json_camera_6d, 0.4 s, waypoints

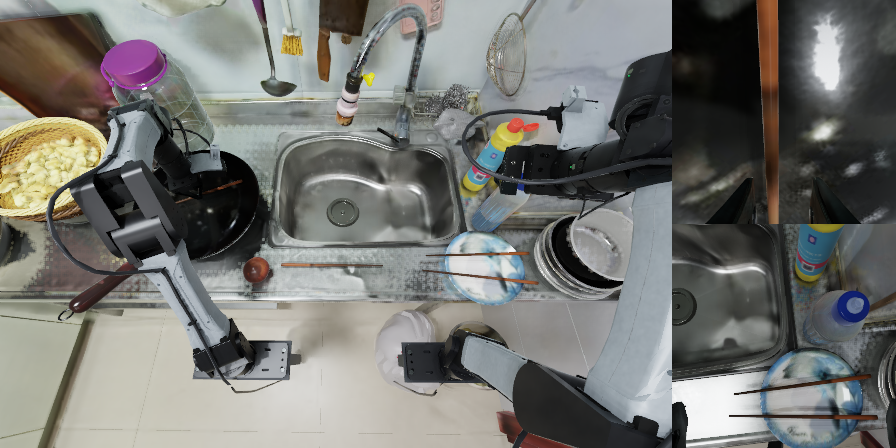R 313 -74 464, 6 -7 100, 99 9 -5, 98. L -366 -87 763, 4 46 89, 38 81 -44, 28. Camera 709, -2 -42 -91
{"right": {"position": [0.313, -0.074, 0.464], "rotation": [0.085, -0.993, -0.079, 0.995, 0.089, -0.054], "gripper": 0.098}, "left": {"position": [-0.366, -0.087, 0.763], "rotation": [0.923, -0.356, 0.148, 0.384, 0.811, -0.440], "gripper": 0.028}}

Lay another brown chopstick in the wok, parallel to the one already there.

{"right": {"position": [0.369, -0.050, 0.438], "rotation": [0.333, -0.929, -0.164, 0.913, 0.361, -0.191], "gripper": 0.098}, "left": {"position": [-0.267, -0.097, 0.699], "rotation": [0.938, -0.339, 0.071, 0.337, 0.844, -0.417], "gripper": 0.028}}
